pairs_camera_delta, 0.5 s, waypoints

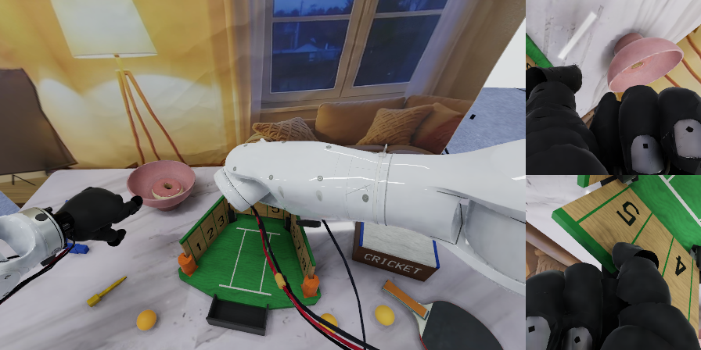R 8 40 618, 27 70 66, -18 71 -68, 4, tips -46 -122 187, -37 -133 191, -50 -116 104, -25 -109 113, -14 -106 107. L -297 100 514, 16 51 85, 11 -86 50, 32, tips -24 117 209, -10 148 210, -23 116 122, -2 109 119, 11 106 111. Camera 619, -2 -72 -69

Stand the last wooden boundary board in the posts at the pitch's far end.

R: position x=+1 y=+11 z=+10 rotation rx=-0.2 ry=+0.1 rz=+0.3 grip=-4 thumb thumb_x=+0 thumb_y=+0 thumb_z=+0 index index_x=+0 index_y=-1 index_z=+0 | L: position x=+0 y=+0 z=+0 rotation rx=-0.1 ry=+0.1 rz=+0.0 grip=+1 thumb thumb_x=+0 thumb_y=+0 thumb_z=+0 index index_x=+0 index_y=+0 index_z=+0
